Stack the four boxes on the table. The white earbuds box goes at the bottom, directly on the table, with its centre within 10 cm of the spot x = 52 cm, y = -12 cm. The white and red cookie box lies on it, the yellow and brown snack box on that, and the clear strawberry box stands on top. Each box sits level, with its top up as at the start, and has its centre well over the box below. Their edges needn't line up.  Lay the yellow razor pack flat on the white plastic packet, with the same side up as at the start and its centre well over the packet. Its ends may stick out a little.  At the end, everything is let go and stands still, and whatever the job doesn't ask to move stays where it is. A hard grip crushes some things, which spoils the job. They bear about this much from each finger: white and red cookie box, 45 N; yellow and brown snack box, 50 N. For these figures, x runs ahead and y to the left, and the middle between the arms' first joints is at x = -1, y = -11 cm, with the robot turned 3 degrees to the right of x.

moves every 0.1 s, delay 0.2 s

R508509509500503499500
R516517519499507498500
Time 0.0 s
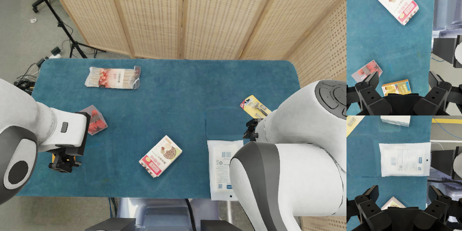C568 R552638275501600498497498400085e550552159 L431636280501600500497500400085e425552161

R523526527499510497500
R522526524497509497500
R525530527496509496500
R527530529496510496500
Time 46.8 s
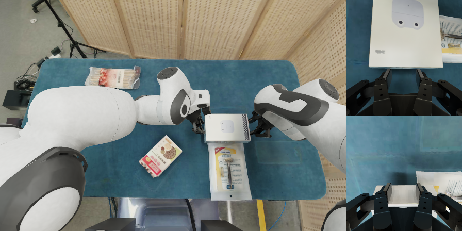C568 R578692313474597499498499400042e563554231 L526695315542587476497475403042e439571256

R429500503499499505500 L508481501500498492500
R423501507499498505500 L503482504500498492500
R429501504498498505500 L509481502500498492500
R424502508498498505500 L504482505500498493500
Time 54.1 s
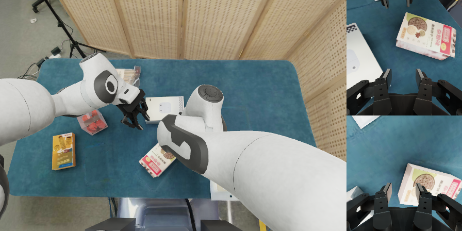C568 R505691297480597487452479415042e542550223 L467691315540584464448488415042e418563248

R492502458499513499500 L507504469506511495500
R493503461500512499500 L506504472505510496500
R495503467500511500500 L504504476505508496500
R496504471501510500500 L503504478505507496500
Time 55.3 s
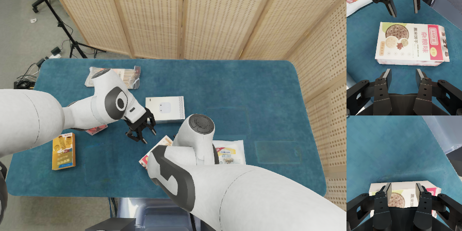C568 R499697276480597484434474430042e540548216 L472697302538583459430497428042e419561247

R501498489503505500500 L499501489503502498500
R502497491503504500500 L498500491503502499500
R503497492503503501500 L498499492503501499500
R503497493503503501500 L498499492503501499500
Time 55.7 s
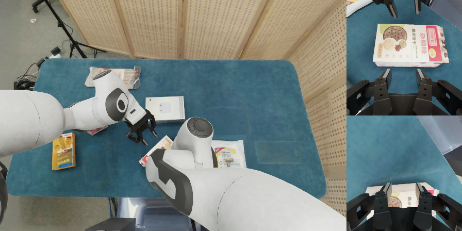C568 R498697274480597484432474431042e540548216 L473697301537583459429497429042e419561247

R503497493503503501500 L498499492503501499500
R503497493503503501500 L498499492503501499500
R503497493503502501500 L498499492503501499500
R503497493503502500500 L498498492
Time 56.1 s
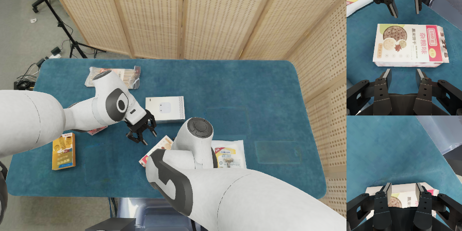C568 R498697274480597484432474432042e540548216 L473697301537583459429498430042e419561247

R503497493503502500500 L498497494
R503497493503502500500 L499497497
R503497493503502500500 L501497499
R503497493503502500500 L502498500
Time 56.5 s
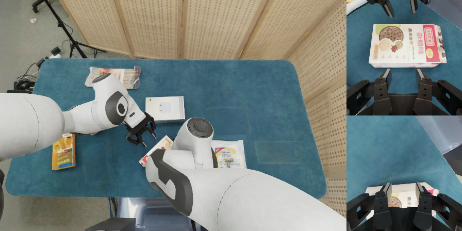C568 R498697274480597484432474432042e540548216 L472697299536584460428499431042e419560245

R503497494503502501500 L502499500
R503497495502502501500 L502499501
R502498498 L502499501
R502499501 L502499501
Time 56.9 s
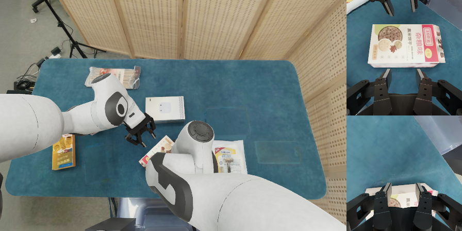C568 R498697272480597486431476432042e540547214 L472697299537584461428499431042e419560245

R501500502 L502499501
R501501502 L502499500
R501501502
R501501502
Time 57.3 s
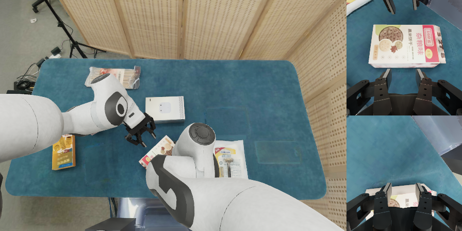C568 R499696272479597487431476432042e541547213 L472697299537584461428499430042e419560245

R501501502
R501501502
R501501501
hold
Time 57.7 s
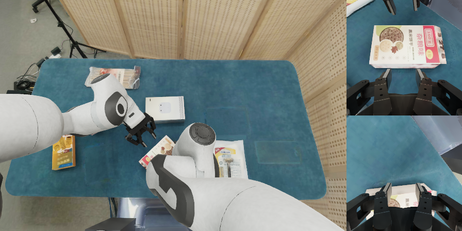C568 R499696272479597487430476433042e541547213 L472697299538584461429500430042e419560245

hold
hold
hold
R499513504 L500511503
R499524507 L500522505
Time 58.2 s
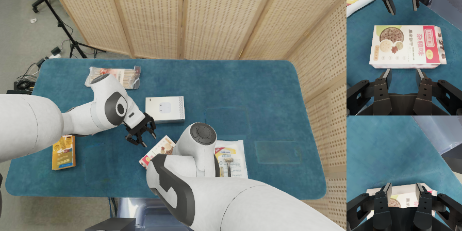C568 R499696272479597487430476433042e541547213 L472697299538584461429500430042e419560245

R499530507 L501528504
R498533505 L501531503
R495531505 L502532502
R492527507 L503530501
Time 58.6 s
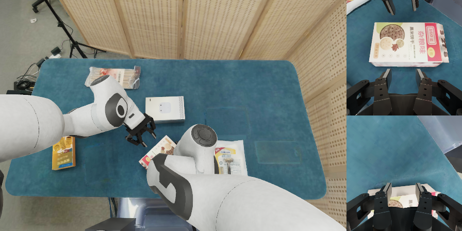C568 R500701273479597488430477432042e539549217 L472701300539584463430501429042e418562247

R487520511 L505524499
R483514514 L508519497
R480508518500500501500 L510515494499503501500
R478504520 L512512490498503501500
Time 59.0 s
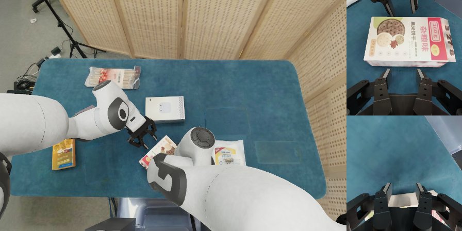C568 R500706273480597488430477432042e537551222 L473705299540583462430501428042e418564249

R478502522502501502500 L514511486497503500500
R478500524502501502500 L516510484495503500500
R479495523502502502500 L515504485495503500500
R478488525502502502500 L516498484495503500500
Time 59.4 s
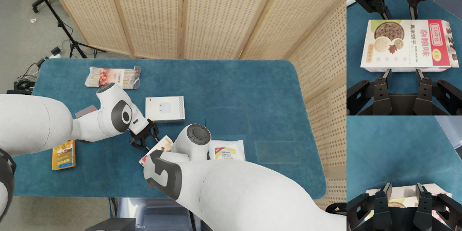C568 R497705276479597489431477431042e536551224 L475706297539583461429501430042e418564250

R479472528502501502500 L516482489495502500500
R480456532502501502500 L516466493495502500500
R481441547502500502500 L517451509494501499500
R482447544503500502500 L517458506494501499500
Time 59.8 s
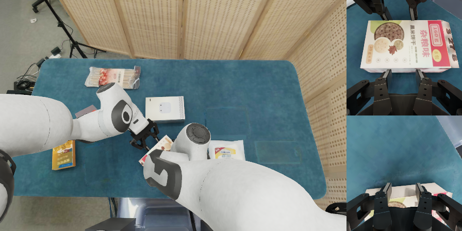C568 R497704278479597488431477431042e537551222 L475704298539584462429501430042e419563248

R484443554503499502500 L519455517494499499500
R485459544 L520472506493499499500
R486471535 L521485498492500499500
R485482527 L521495490492500498500
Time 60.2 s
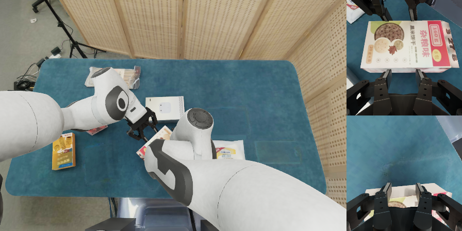C568 R496691286477597489432476430042e540548217 L474691306539585464429502429042e420559244

R485488521 L521501485492501498500
R485489520 L521502484492501498500
R485489520 L521502484492501498500
R485489520 L521502484492501498500
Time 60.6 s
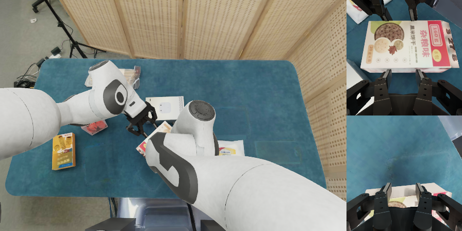C568 R497689288477597489432476430042e541548216 L474689307539585464430502429042e420559243

R485489520 L521502484492501498500
R485486532 L522499496492500498500
R486484544501499500500 L522496508492499498500
R486483559501498500500 L523495522492498498500
R487484569501497500500 L523496532492498498500
R486489567 L524501531492499498500
R486495569501498500500 L525507533491499499500
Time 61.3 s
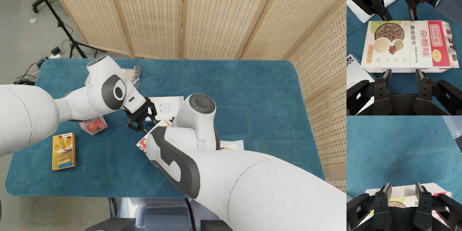C568 R497685295477597490434477429042e541549218 L474685314541585466432503427042e420560245

R486500569500497500500 L525511534491499499500
R486502568500496500500 L526512533491499500500
R486504570500496500500 L526514535491499500500
R485506569501496500500 L526515534491499500500
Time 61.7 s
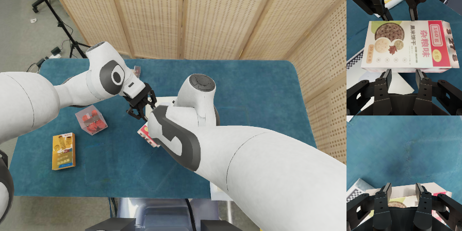C568 R498684308478597489435477428042e540552226 L475684327542584467434504425042e419566252

R485506565501496500500 L526515531491499500500
R484506555501497500500 L526515522491499500500
R483507548 L526516515491499500500
R483507542501497501500 L526517509491500500500
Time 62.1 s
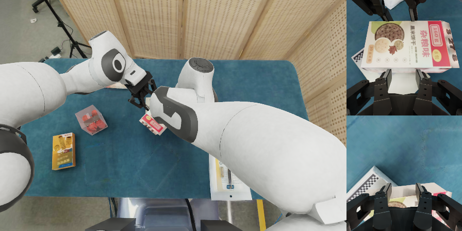C568 R499686321479597488437477426042e539556235 L475686339544584467435504424042e418573259

R483507538 L525516506492500500500
R483506535 L526515503492500500500
R482504533 L526514501492500501500
R482503531 L526513499492500501500
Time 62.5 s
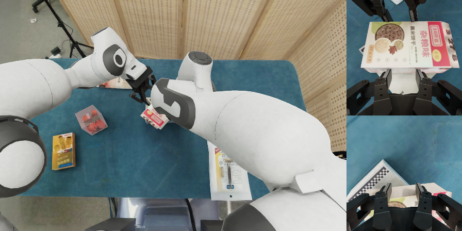C568 R499689327479597488438477425042e538560241 L476689345545583468436504423042e419579263

R482502530 L526513498492500501500
R482502529 L526513498492500501500
R482502528 L526513497492500501500
R482501526 L526512494492500501500
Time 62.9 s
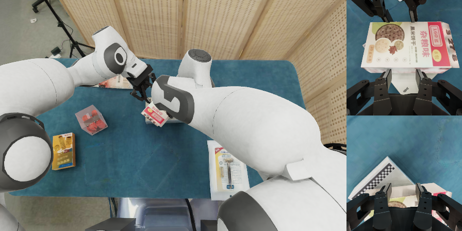C568 R499690330479597488438477425042e538562243 L476690348545583468437504423042e419581265

R482500523 L526511492492500501500
R482499521 L526510490492501501500
R481498520 L525509489492501501500
R481497520 L525508488492501501500
